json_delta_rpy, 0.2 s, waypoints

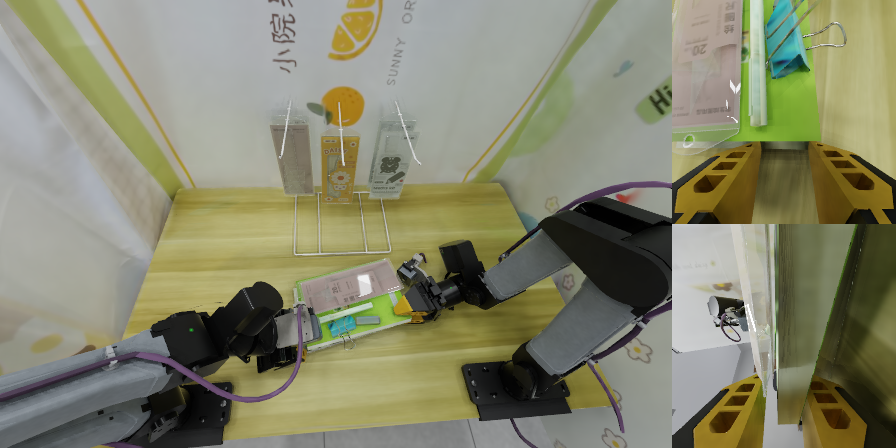R 138 -110 48, -27 96 -9, -8 -11 -99, 27. L 102 101 31, 10 -60 -79, -99 -17 0, 43. Camera -14 54 620, 56 -7 -83, -7 -100 3

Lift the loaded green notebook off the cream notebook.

{"right": {"position": {"x": 0.0, "y": -0.9, "z": 0.9}, "rotation": {"roll": 0.4, "pitch": 2.6, "yaw": 0.4}, "grip": 0.27}, "left": {"position": {"x": -1.1, "y": 2.1, "z": -2.9}, "rotation": {"roll": 0.7, "pitch": 0.5, "yaw": 0.0}, "grip": 0.45}}
